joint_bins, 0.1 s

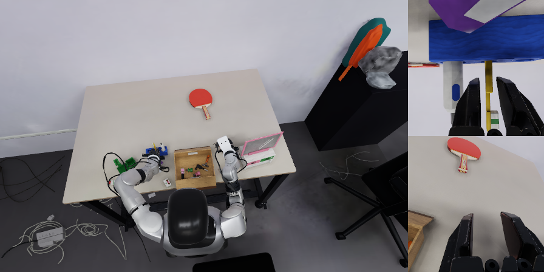R joints -32 -18 0 -11 -22 63 27, 416 -168 127, 92 6 -38, 20 -91 35, 30. L joints -85 52 -129 9 50 24 -26, 424 194 65, 86 6 -51, -6 100 1, 18. Camera -134 -40 1051, 54 -2 -84, -5 -100 -1

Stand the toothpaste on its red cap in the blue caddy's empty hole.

128 128 128 128 128 128 128 91 128 128 128 128 128 128 128 57
